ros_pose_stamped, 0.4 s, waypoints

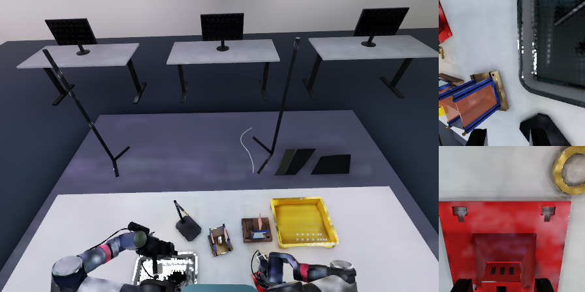R 163 -232 46, 0 1 -100, 37 -93 0, 44. L 239 244 210, 1 -57 -82, 0 82 -57, 29. Camera -84 -27 1337, 69 3 -73, 1 -100 -3
right_pose: {position: {x: 0.1628, y: -0.2325, z: 0.0462}, orientation: {x: -0.982, y: -0.188, z: -0.002, w: 0.003}}
right_gripper: {position: 0.0445}
left_pose: {position: {x: 0.2395, y: 0.2440, z: 0.2101}, orientation: {x: 0.001, y: 0.954, z: -0.301, w: 0.003}}
left_gripper: {position: 0.0292}

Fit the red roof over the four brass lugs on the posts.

right_pose: {position: {x: 0.1616, y: -0.2320, z: 0.0402}, orientation: {x: -0.982, y: -0.188, z: 0.002, w: 0.000}}
right_gripper: {position: 0.0000}
left_pose: {position: {x: 0.2397, y: 0.2440, z: 0.2102}, orientation: {x: 0.001, y: 0.954, z: -0.300, w: 0.003}}
left_gripper: {position: 0.0295}
